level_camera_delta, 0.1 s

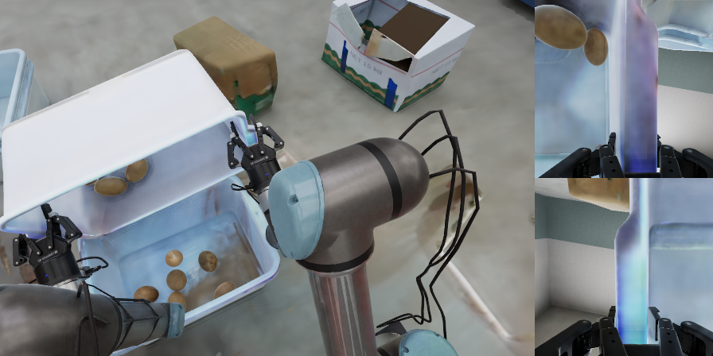R -58 582 526, -40 -31 86, -92 14 -37, 43. L -505 642 319, -48 -29 83, -88 17 -45, 45. Camera 1092, 0 84 54, 100 0 0

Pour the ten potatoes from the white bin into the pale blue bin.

R508492496510498507461 L509481493510498507460
